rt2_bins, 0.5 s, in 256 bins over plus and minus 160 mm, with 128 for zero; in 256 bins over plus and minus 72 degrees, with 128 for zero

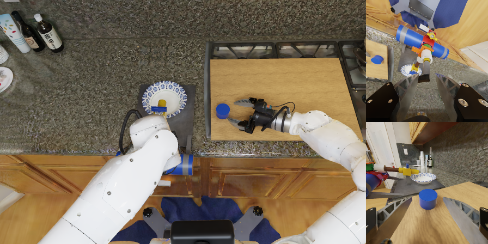R 545 -133 100, 41 87 -26, 90 -43 0, 69. L 337 154 282, 41 22 -88, -38 92 6, 38. Camera -12 0 1031, 49 6 -87, 0 -100 -7

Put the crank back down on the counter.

0 128 128 128 128 128 128 45 135 130 112 128 128 127 140
